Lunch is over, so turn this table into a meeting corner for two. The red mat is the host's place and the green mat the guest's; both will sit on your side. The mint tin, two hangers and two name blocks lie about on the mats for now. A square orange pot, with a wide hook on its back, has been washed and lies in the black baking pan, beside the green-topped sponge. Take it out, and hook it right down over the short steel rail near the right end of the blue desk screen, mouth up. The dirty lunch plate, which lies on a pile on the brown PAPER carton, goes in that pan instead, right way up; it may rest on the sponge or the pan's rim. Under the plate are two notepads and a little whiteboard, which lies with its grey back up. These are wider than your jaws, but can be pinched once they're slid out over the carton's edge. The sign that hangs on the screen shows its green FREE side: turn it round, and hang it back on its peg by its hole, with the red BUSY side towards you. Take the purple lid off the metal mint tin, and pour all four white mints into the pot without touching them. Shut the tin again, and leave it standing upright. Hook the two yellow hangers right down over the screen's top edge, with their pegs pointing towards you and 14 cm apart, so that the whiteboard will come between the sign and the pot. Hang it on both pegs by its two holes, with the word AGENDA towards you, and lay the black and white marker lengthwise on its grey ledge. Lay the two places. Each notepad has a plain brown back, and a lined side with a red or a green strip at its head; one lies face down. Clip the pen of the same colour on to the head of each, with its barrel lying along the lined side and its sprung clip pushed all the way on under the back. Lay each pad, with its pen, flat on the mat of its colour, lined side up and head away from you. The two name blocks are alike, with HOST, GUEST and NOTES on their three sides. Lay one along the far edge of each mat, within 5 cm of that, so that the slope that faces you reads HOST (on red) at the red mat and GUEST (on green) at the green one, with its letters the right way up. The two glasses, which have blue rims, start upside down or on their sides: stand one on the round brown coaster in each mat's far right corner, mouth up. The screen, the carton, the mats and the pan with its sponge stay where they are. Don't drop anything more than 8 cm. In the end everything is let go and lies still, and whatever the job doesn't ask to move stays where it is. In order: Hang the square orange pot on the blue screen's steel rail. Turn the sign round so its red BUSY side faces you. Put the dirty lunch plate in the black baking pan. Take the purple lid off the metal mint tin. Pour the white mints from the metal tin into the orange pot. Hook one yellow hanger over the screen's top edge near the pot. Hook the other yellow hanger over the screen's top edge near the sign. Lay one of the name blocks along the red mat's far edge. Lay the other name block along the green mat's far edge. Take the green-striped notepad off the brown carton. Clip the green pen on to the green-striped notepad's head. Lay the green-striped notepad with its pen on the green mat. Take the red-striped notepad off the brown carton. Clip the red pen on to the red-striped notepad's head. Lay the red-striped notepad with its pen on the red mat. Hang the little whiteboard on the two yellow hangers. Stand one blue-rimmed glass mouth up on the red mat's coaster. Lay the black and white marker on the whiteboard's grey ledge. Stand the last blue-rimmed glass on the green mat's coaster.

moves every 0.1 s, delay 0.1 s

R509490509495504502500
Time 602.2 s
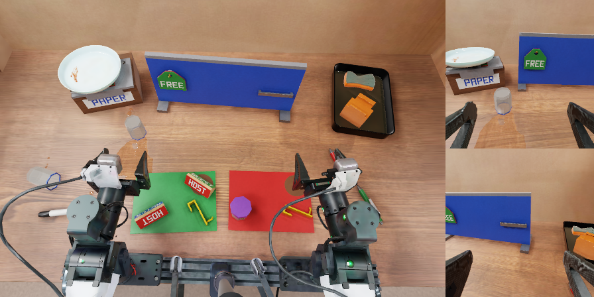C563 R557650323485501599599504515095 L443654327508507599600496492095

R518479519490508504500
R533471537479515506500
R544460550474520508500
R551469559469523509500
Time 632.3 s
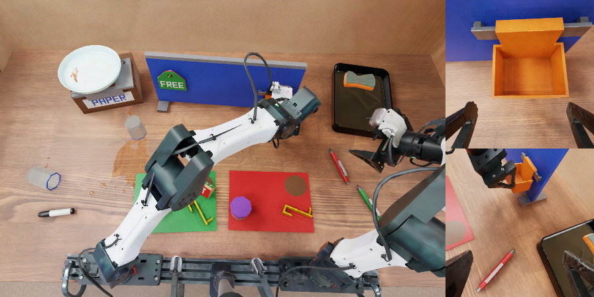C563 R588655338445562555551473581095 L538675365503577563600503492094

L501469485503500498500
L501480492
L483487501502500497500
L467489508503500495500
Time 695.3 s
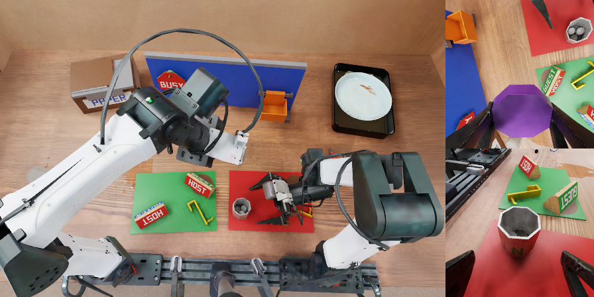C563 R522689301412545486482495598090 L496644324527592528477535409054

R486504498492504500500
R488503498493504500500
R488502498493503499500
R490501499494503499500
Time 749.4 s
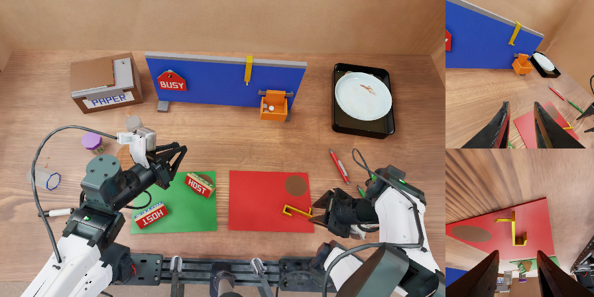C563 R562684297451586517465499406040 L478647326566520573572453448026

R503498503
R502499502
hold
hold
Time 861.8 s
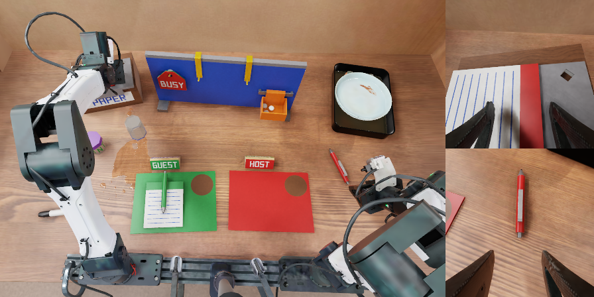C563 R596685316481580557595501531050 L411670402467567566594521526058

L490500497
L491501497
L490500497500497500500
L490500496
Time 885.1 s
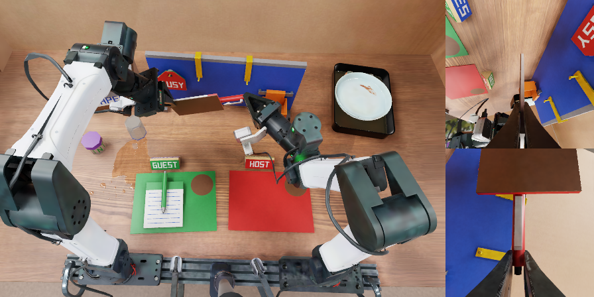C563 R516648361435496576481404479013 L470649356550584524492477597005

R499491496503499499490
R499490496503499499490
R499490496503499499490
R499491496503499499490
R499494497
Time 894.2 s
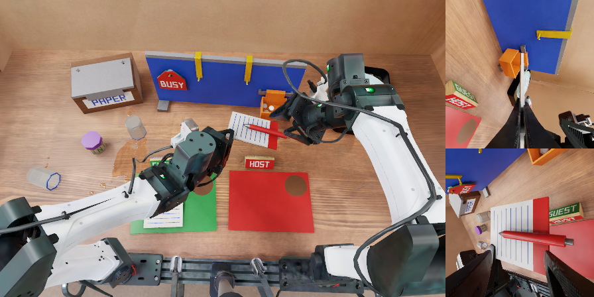C563 R536644340443578527561561450055 L511654339549530582519405523005

R523504504462540507500 L514525490524495523495
R522505503462540506500 L503519496514495518495
R523506503462540505500 L497516499506495514495
R523506502462540504500 L494513500502496510495
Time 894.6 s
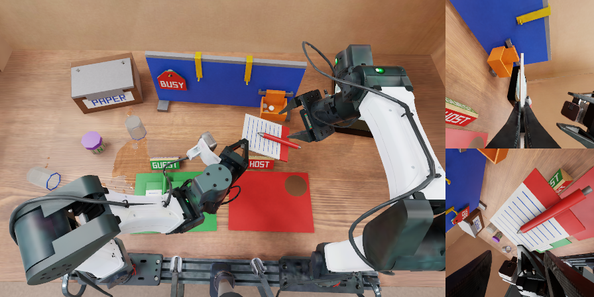C563 R540644339442580516531540413055 L516658336545519587532405504005

R523506502461539504500 L497510500501497506495
R521510502462538502500 L499510499500498505495
R519514501463537501500 L499510499500498504495
R506523501474524498500 L504503500500499502495
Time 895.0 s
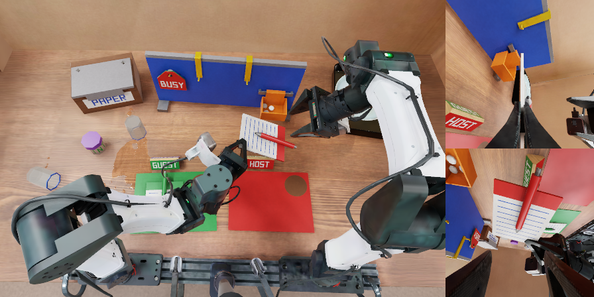C563 R543644339439579507496505400055 L515659337543519588535406503005

R495530502486513495500 L508494502501500498495
R497527500491507495500 L508491503
R501524492490505495500 L507491503
R508518493491505494500 L507490503501500497495
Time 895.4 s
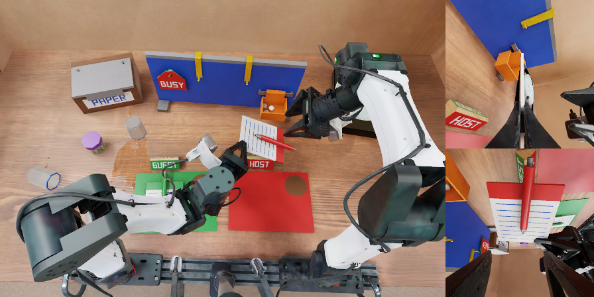C563 R540648341439579507487498401055 L515660336542520589536407504005

R509516494493503494500 L507490503501500497495
R509516494494503494500 L507490503501500497495
R510516494494502494500 L507490503501501497495
R509514496495502494500 L506492503
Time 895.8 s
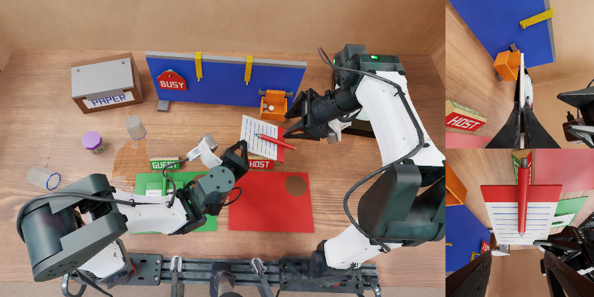C563 R541649340440580505485495401055 L516659337542519589535406503005

R508510498497501495500 L503496501
R506508499497501497500 L502499501
R504505499
R502503500
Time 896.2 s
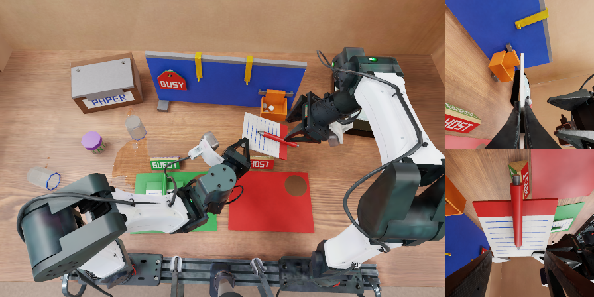C563 R542651339443582504485494401056 L517658337542518589534406502005

hold
hold
hold
hold
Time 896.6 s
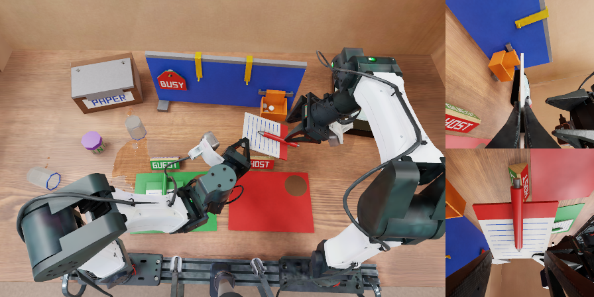C563 R542652339443582503484493401056 L517658337543518589534406503005

hold
hold
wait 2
R495508501501500500500
R491517501
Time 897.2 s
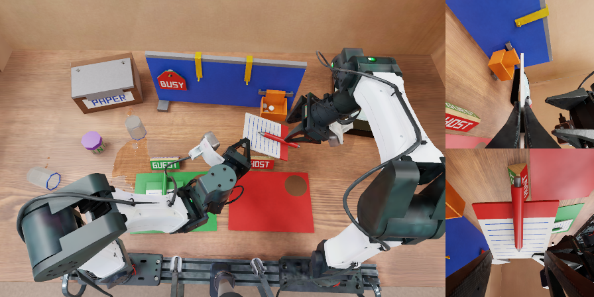C563 R542653339443582503484492402056 L517658337543518588534406503005

R488520501502500500500
R486516499
R486512499
R487510499
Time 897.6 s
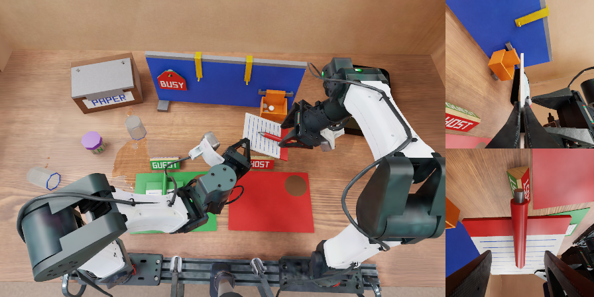C563 R539661340443582503484493402056 L517658337543518588534406503005

R490505500
R493501499
R496497501
R497496501
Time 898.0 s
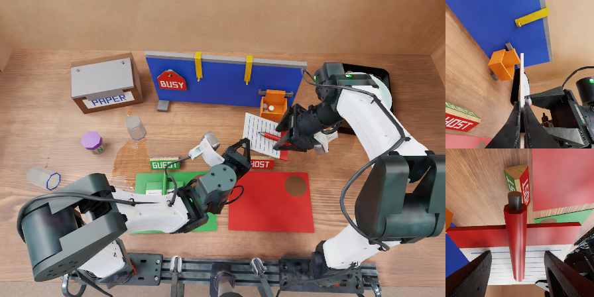C563 R537663339443582503484492402056 L517658337543518588534406503005

R497496501
R497496501
R497496501
R498496500
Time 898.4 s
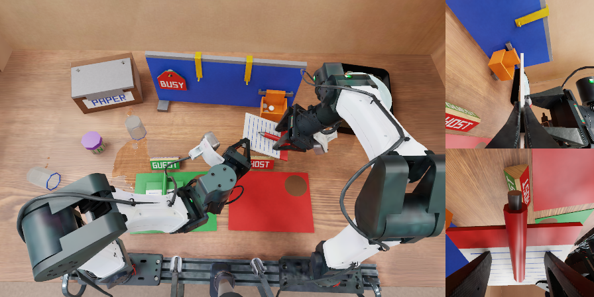C563 R537663340443582503484492402056 L517658337543518588534406503005

R499496500
R499496500
R500496500501500500460
R500497500501500500460
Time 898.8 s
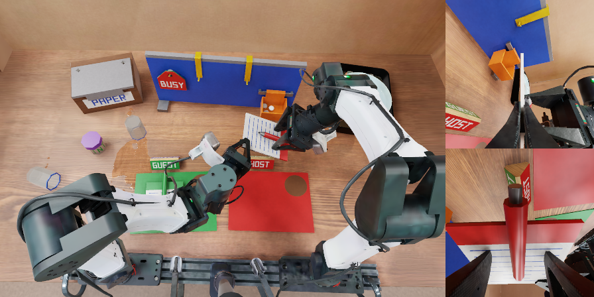C563 R536662340443582504484493401036 L517658337543518588534406503005

R500499501500500500466
R500499500500500500484
R500499500500500500489
R500499501500500500489
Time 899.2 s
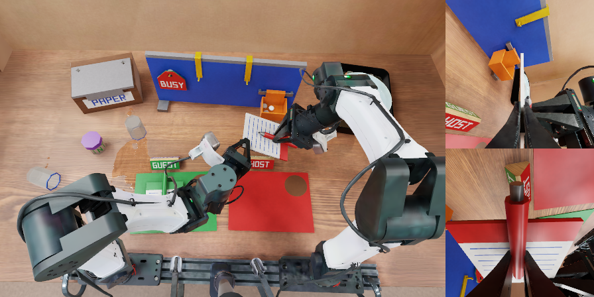C563 R536662340443582504484494401013 L517658337543518588534406503005

R500499501500500500489
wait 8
L500499499500500500540
L500499499500500500540
L500500500500499500540
R499498501 L499501500500499500532
L499501500500499500524
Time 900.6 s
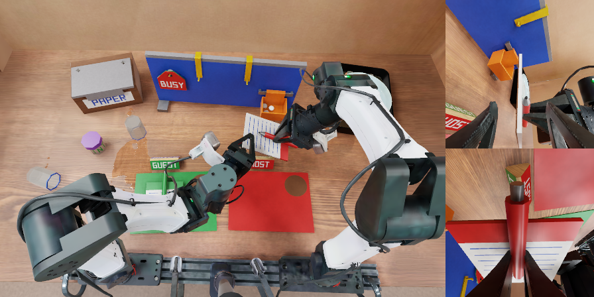C563 R536662340444583504484494401013 L517657337543518588534406502067

L499501500500499500508
hold
L499501500
hold
hold
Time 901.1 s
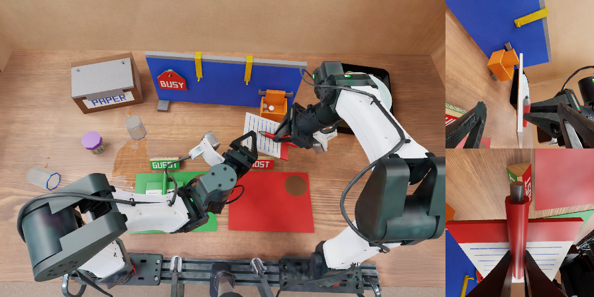C563 R536662340444583504484494401013 L517657337543518589533406503075

hold
L497497494500500499500
L495494489499500497500
L490492480
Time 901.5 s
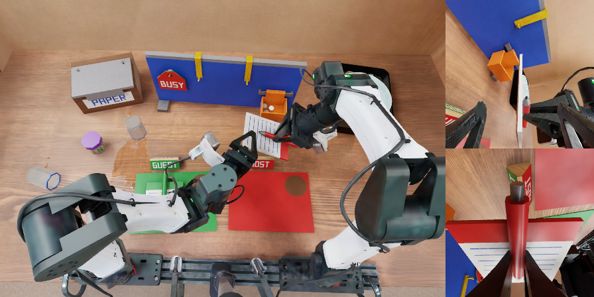C563 R536662340444583504484494401013 L517656336543517589532405502075

L484494472
L470499470498500505500
L458501472497499511500
R499508493500490499490 L445492502496499515500
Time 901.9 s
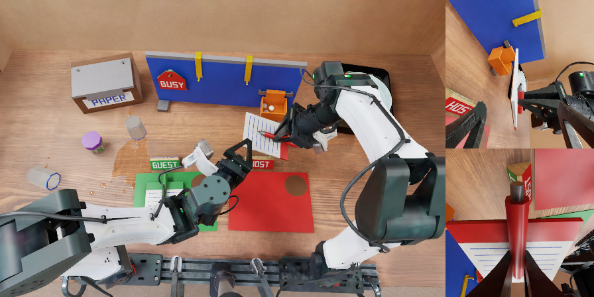C563 R536662340443582504484494401013 L510654328543521588535407505075

R499517486501481497490 L440483530496499518500
R497523479504467494490 L437488544494501522500
R496528474508457492490 L446489542494507524500
R498530471511450491490 L450497539491511526500
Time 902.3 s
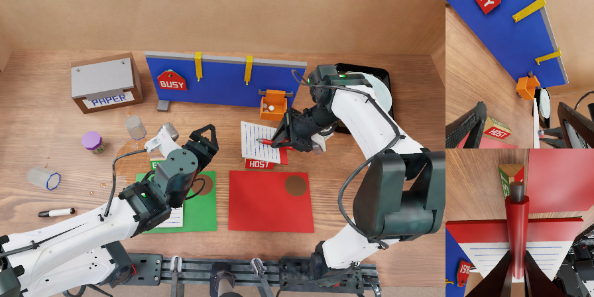C563 R534665335446584492508496400013 L485652342526537589555418518075

R501531470512447490490 L451505538489513529500
R503532468513446489490 L451506539488513529500
R504532468514445488490 L450506540488513529500
R506533467513445487490 L447502541489513529500
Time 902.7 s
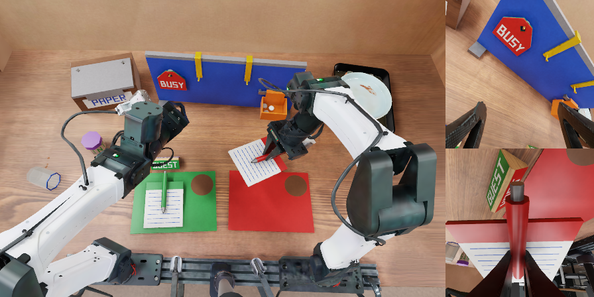C563 R530671327459589480557508418013 L464654357513556582576442528075

R507532467513445487490 L445500542490512529500
R509532468513446486490 L440500541489510531500
R510530468513446486490 L436501541489507532500
R511530473512453488490 L433501541488506532500
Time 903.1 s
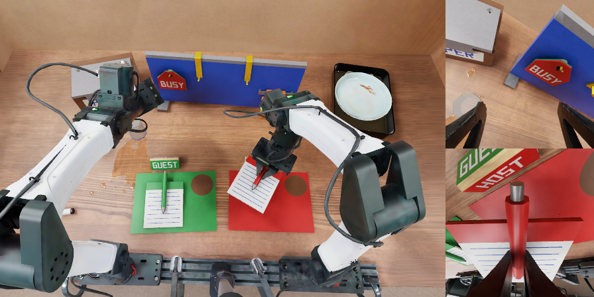C563 R526680318481595475592508461013 L444655373497567574591470530075

R512532477510460489490 L431502540488505532500
R515536484505474490490 L435503539488505531500
R518539487501485490490 L441505537488504529500
R518533491499492491490 L468507534492505521500
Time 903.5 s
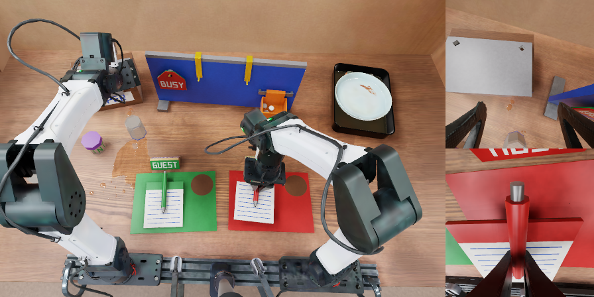C563 R525688314491598481599508491013 L424656389478571567596501529075

R517528489497495491490 L492509532495507514500
R515518491499496493490 L505520522495506508500
R513511493501497495490 L508530516493505504500
R513510493500498495490 L507525508494503502500
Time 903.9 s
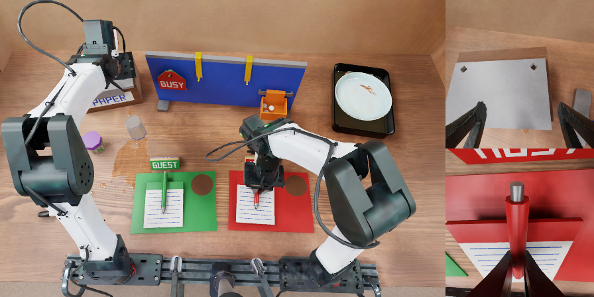C563 R526692313493598480600506492013 L423661397474571565596513525075

R513509492500498494490 L503514504497502501500
R513508493500498494490 L500502502
R513508493500498494490
R513508493499498494490
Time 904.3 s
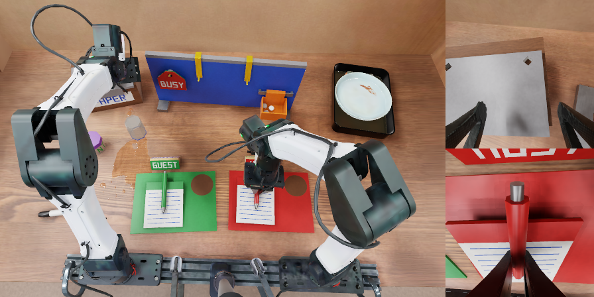C563 R526693313494598480600505493013 L424665398474573563596514524075

R510505494500498496490
R506503497500498497490
R506503497500498497490
R505503498
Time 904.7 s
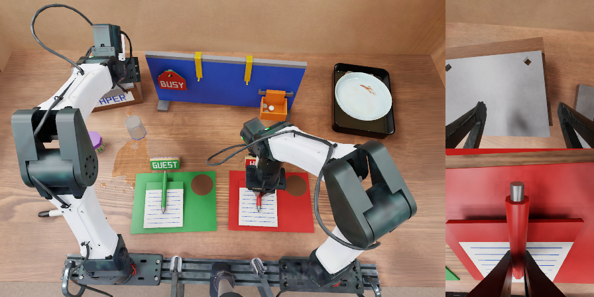C563 R527694312496598480600503494013 L424665398474573563596514523075

R505503498
R505503498
R505503498
R505503498
R504503498
R504503498499500498524 L500503501
R504503499499500498524 L500506503
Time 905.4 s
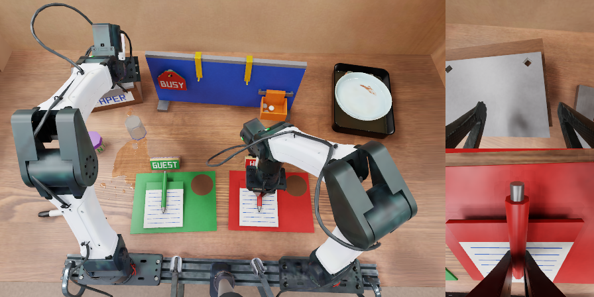C563 R528694312496598480600503495018 L424664398474573564596514523075

R503502499500501499518 L500508504
R499500502 L500510504
R497488509502503502500 L500509503
R496477517504504504500 L500508503
